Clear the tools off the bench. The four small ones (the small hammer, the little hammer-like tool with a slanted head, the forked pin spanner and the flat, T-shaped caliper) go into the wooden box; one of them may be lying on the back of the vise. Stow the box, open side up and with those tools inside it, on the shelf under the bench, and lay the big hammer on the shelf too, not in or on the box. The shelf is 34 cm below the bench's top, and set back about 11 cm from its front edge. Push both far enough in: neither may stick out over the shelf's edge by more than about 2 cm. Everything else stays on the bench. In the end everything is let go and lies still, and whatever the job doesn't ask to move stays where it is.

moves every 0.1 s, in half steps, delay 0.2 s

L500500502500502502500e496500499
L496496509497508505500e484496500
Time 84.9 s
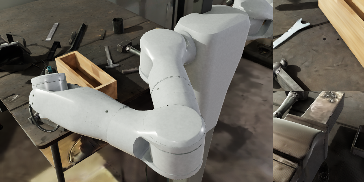C539 R585639553428559536545501589081e658608457 L434641426476561576595500530083e514596337

L493494521496518509500e465492501
L489492534494526515500e446488503
L489492545491534518500e431486505
L492490556490542522500e417484512
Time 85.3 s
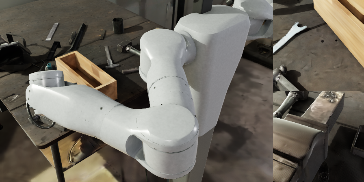C539 R585639553428559536545501589081e658608457 L432639430480561577598507520083e508594338

L494490566490548524500e404484519
L501494579490554524500e393486531
L507498588489562526500e386488541
L516502593489566526500e385492554
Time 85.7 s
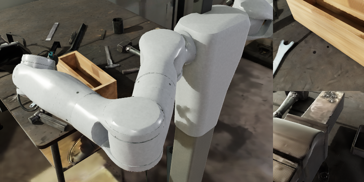C539 R585639553428559536545501589081e658608457 L431637445498565576594527480083e488592343

L525506597491568527500e386498566
L533510599493570527500e392506578
L539516601494570525500e397512589
L543520600496570524500e405518600
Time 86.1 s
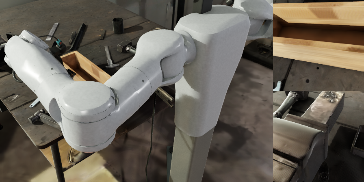C539 R585639553428559536545501589081e658608457 L436638461517571569571539442083e469592354

L548522597496568524500e416524605
L549522593498566522500e429530610
L554524590501562521500e441536611
L553530584502556517500e456540609
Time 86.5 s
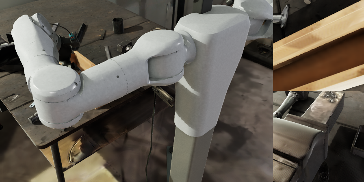C539 R585639553428559536545501589081e658608457 L444642480534578553527546416083e453596373

L553526577502552515500e468538603
L548524572502546515500e477538597
L546520563503540513500e487536585
L542518554504532509500e494532573
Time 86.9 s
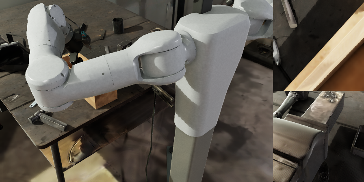C539 R585639553428559536545501589081e658608457 L454648496541583539485548414083e445604395

L534516544502524507500e500526558
L525512531503518505500e501520544
L516506518501512502500e502512525
L506504508e501504511
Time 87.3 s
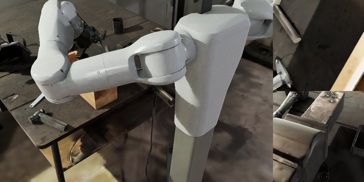C539 R585639553428559536545501589081e658608457 L460651503542584534469549418083e444608405

L501502502
hold
hold
hold
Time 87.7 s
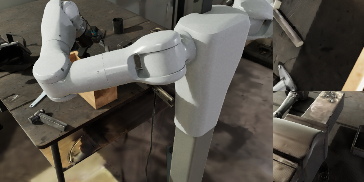C539 R585639553428559536545501589081e658608457 L461651504543584533468548419083e444609408

L500502508e501500504
L499504527502500500500e501504521
L502510550504502501500e503508544
L506516574506506501500e508510568
L512522592505508503500e513510588
L521528606505508505500e522508602
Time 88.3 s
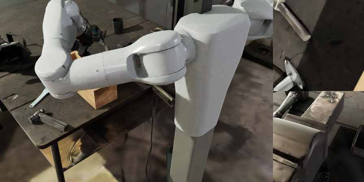C539 R585639553428559536545501589081e658608457 L460653513543584534466550420083e445610416

L533530616503510505500e533506614
L545534617502512507500e546502621
L556534615501514511500e558496622
L564534607499516514500e569490619
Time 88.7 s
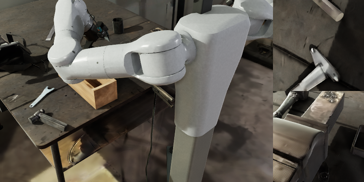C539 R585639553428559536545501589081e658608457 L465660535541585534458551424083e451611437

L572530599499516514500e581486613
L575528585498516516500e586484600
L575524571496516517500e590482587
L572518557496516517500e589480574
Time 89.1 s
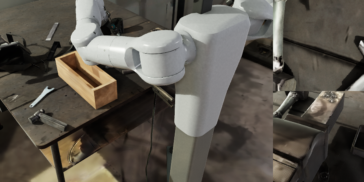C539 R585639553428559536545501589081e658608457 L477666555535589529445545429083e466609458

L565512543498514516500e578482557
L552508530499512514500e564486539
L538506520499508510500e551488527
L524502512499504506500e533492517
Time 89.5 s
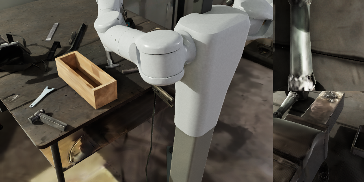C539 R585639553428559536545501589081e658608457 L490670564527593524433536435083e480606470

L507502504e516496508
hold
hold
hold
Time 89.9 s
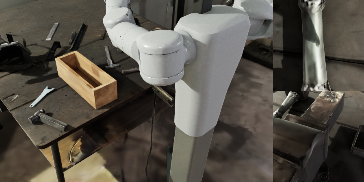C539 R585639553428559536545501589081e658608457 L493670565525594523432534436083e485605473

hold
L509508498500500500486
L516516494500500500485
L519524488500500500491
L515524489
L517524490500498500485
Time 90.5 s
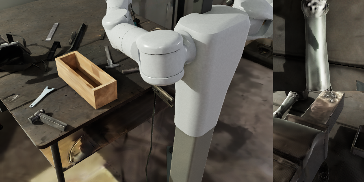C539 R585639553428559536545501589081e658608457 L495672565525594524432534436069e484606472

L519524490500498500485
L519526490498500500492
L515522491
L516524496500498498495
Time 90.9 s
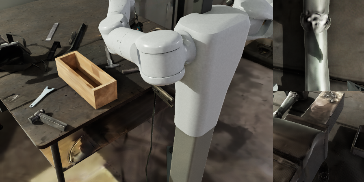C539 R585639553428559536545501589081e658608457 L498676563524594524432534435055e482610470

L515530500500500498495
L511534499
L513532499
L515532500
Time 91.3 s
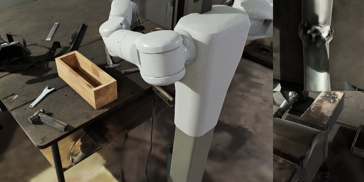C539 R585639553428559536545501589081e658608457 L501680564525594524433535435050e483612470

L509528498498498500493
L505522497498498500493
L502512499500500500486
L502506499500500500489
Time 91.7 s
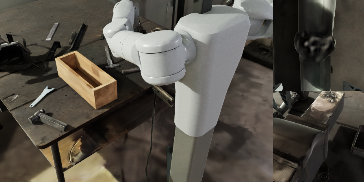C539 R585639553428559536545501589081e658608457 L502685564524594524433534434042e485613471

L502504499500500500494
L500504498
L500504498
L499504498
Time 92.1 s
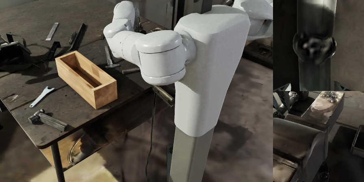C539 R585639553428559536545501589081e658608457 L503686564524594524433534434034e485614471

L499504498500500500465
L500502500500500500465
L502500500500500500475e501492502
L500500500500500500475
L500500500500500500475
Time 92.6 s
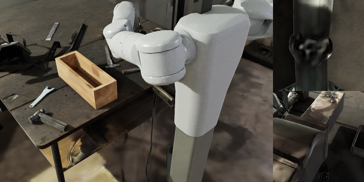C539 R585639553428559536545501589081e658608457 L502686564524594524433534434026e485614471

L500488500
L500476500
L500466502
L502458507
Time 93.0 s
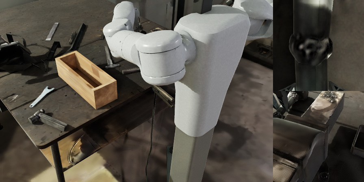C539 R585639553428559536545501589081e658608457 L502685563524594523433533434026e484613471

L502456507
L502468507
L500470508
L500466506
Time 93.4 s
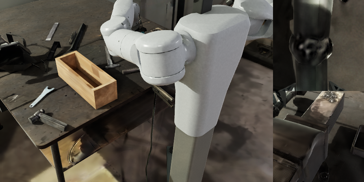C539 R585639553428559536545501589081e658608457 L502680563524594523433533434026e482611470

L502456507
L502456507
L502458507
L500470506
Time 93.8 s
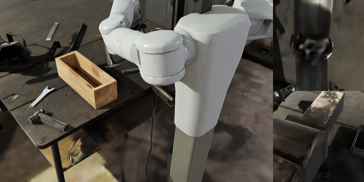C539 R585639553428559536545501589081e658608457 L502675563524594523433533434026e482609470

L502480507
L503488505
L503488505
L503488505
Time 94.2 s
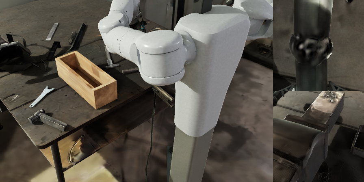C539 R585639553428559536545501589081e658608457 L502672563524594523433533434026e481608470

L503488505
L501492504
L501496502
hold
hold
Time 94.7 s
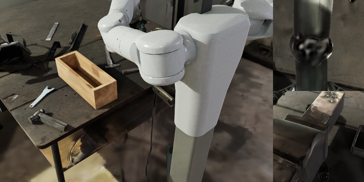C539 R585639553428559536545501589081e658608457 L502671563524594524433534434026e480608470

hold
L496498499e498500500
L487496495500498498490e489500493
L473492491501494494490e473502485
L456486485502490492490e457502473
L446482478502486490490e445504463
L436476469505484489490e436504451
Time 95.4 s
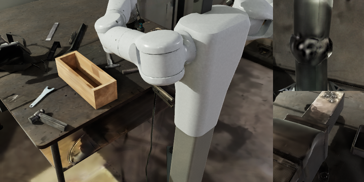C539 R585639553428559536545501589081e658608457 L498669562527593526437537432026e475608467

L425472461505482487490e427506438
L420466449505480487490e426504426
L417462438505478487490e425502413
L417456428505478487490e428500401
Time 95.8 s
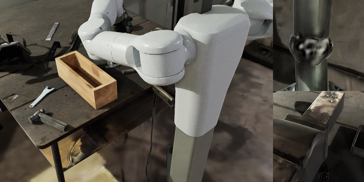C539 R585639553428559536545501589081e658608457 L485663555531589533449545426026e462608455

L416452415505476487490e433496390
L421448404505476489490e440494378
L428450391504476491490e450490370
L441450384504478493490e462486363
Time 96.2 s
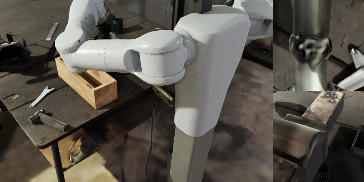C539 R585639553428559536545501589081e658608457 L469653538533585541466551421026e450607434

L453452377503478495490e476482360
L464456373501478496490e488480361
L477462372499480498490e501478364
L491470374498482500490e514474370
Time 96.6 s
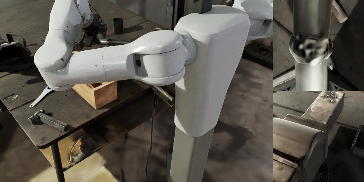C539 R585639553428559536545501589081e658608457 L460642511529583548483554417026e444603405

L502476377496482501490e525472376
L511482383493482502490e533472387
L517488393491484502490e538474400
L523496403491486502490e540474413
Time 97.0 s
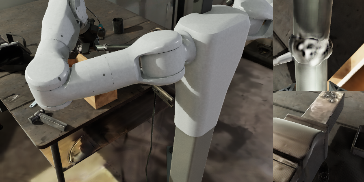C539 R585639553428559536545501589081e658608457 L461638490524584549493552415026e447598384

L523500415491488502490e542476424
L522500429491490502490e538480439
L518502445493492502490e533484453
L514502460495494503490e525488465
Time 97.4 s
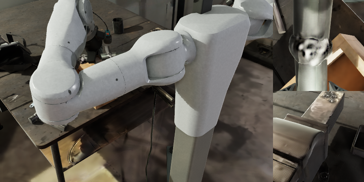C539 R585639553428559536545501589081e658608457 L466637473520587545500546411026e455594369

L508502475e516492479
L503504488e506496491
L499502496
hold
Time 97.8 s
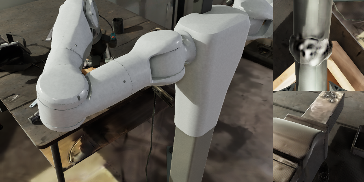C539 R585639553428559536545501589081e658608457 L468637467517588544501544410026e459592363

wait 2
L497520487496494493490e509496490
L502568453489482477490e532486465
L509616405479468460490e563464440
L523640361472454449490e585438433
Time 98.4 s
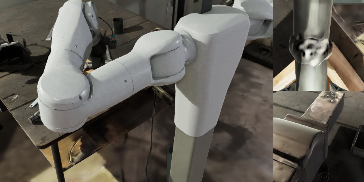C539 R585639553428559536545501589081e658608457 L468642465521588543509542410026e463589359

L531630345471446451490e592416445
L533598354475450461490e583414465
L526556397482466475490e555436485
L514524452490484489490e524470496
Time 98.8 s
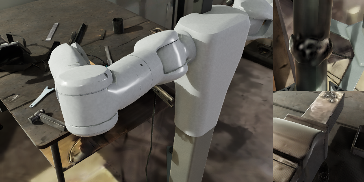C539 R585639553428559536545501589081e658608457 L473666438535585539548520415026e476579350

L507506487
L505502497
L505502497
L505502497
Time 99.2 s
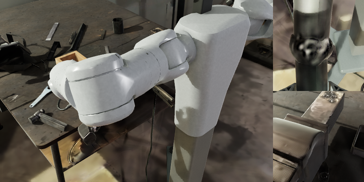C539 R585639553428559536545501589081e658608457 L474669433536585539555514418026e481573348

L505502497
L503502497
hold
hold
L500508502e495502503
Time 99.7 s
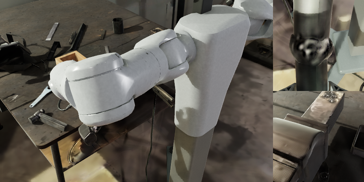C539 R585639553428559536545501589081e658608457 L475669432536585538555514418026e480573349

L494532507497496503490e480510507
L490566514495490505490e459524516
L494594517494490509490e442538527
L502616517493492513490e433550535
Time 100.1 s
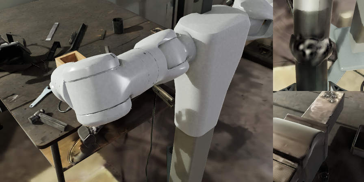C539 R585639553428559536545501589081e658608457 L473675434532587538558514420026e476576351

L511630515494496517490e430562542
L521632516495500521490e432574547
L533624515498504522490e442580549
L547608520504510524490e452582550
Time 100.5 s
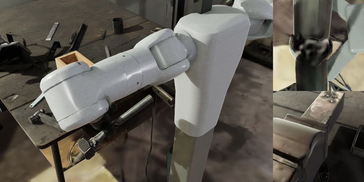C539 R585639553428559536545501589081e658608457 L471701437516592536559520422026e465587358

L553590520507514522490e465580547
L557566521510514517490e476570539
L549544519509512513490e486554530
L534524513506508508490e493534519
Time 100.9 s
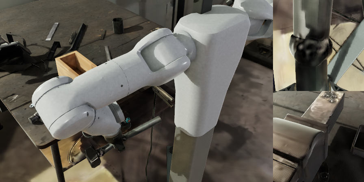C539 R585639553428559536545501589081e658608457 L480720442501591541548535419026e457602367

L517510506503504503490e498516508
L506502501
hold
L499498506
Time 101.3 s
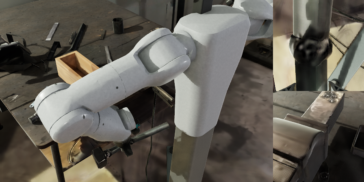C539 R585639553428559536545501589081e658608457 L483722442501591542545537419026e455606369

L499498506
L499498504
hold
L496504507e499506504
L487516517503498505490e497520512
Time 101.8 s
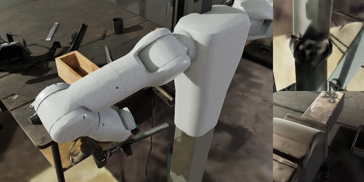C539 R585639553428559536545501589081e658608457 L483722443500591542545538419026e455607370

L475534533506498510490e494538525
L467552549508498510490e493556537
L460562568509496513490e496572550
L456568586512492517490e503584561
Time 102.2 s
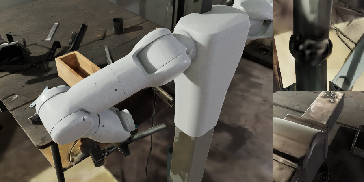C539 R585639553428559536545501589081e658608457 L478728449495589545543543421026e455614374

L462572602514492518490e513594569
L470570612515490516490e524598576
L476566618516486517490e535596581
L485560618516484518490e549594585
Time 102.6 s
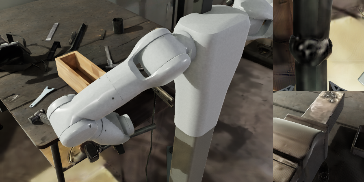C539 R585639553428559536545501589081e658608457 L469742468481583552542555428026e457631387

L498552613515484516490e559586585
L510544606513484514490e566576581
L516536591511482513490e572566576
L522530576508482510490e572552568
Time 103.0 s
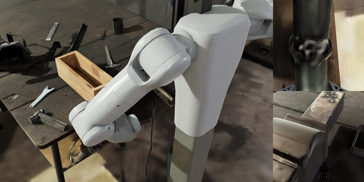C539 R585639553428559536545501589081e658608457 L468753492463573557542568440026e469649405

L526522560506484508490e567540560
L525516548505488505490e558530548
L521512532503492505490e545520534
L512504519501494504490e528510521
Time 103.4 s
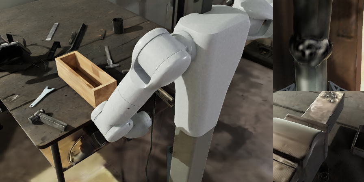C539 R585639553428559536545501589081e658608457 L472758502455570556545572447026e480656414

L504500509e512504511
L499498504
L496498501
L496498501
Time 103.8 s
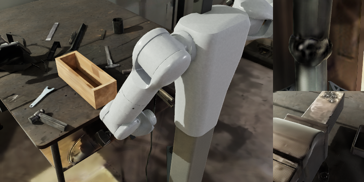C539 R585639553428559536545501589081e658608457 L474758504453569555545573448026e484658418

L496498501
L496498501
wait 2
L492504508
L485510517
L482512524
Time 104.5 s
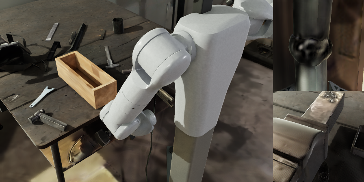C539 R585639553428559536545501589081e658608457 L473759504452569555545573448026e485658419

L483512527
L483512525
L483512525
L483512525
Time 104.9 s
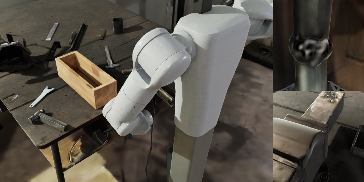C539 R585639553428559536545501589081e658608457 L469762508452568555545573448026e487658424

L484508521
L493506513
L498508508
L501508504
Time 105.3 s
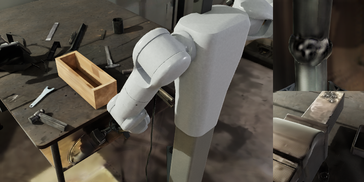C539 R585639553428559536545501589081e658608457 L467764512452568555545573448026e490658428

L501508502
L501504504500500500514
L501500504500500500509
L501496504500500500519
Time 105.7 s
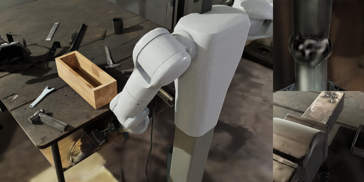C539 R585639553428559536545501589081e658608457 L466766512452568555544573448026e492658430

L499492506500500500510
L499496504500500498508
L497498503
hold
